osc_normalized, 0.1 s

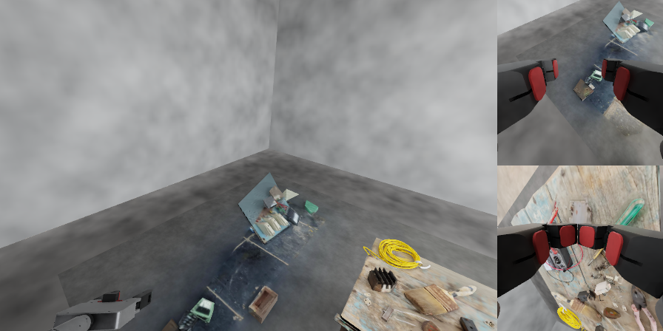R 305 -945 70, 18 -39 -90, -37 82 -43, 2. L 702 437 -8, 74 4 -67, 2 -100 -3, 106. Base. Camera 121 1 824, 92 -2 -40, 0 -100 3

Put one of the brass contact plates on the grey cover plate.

[-0.012, -0.032, -0.007, 0.003, 0.000, -0.005, 1.00, 0.000, 0.000, 0.000, 0.000, 0.000, 0.000, -1.00, 0.000, 0.000, 0.000]
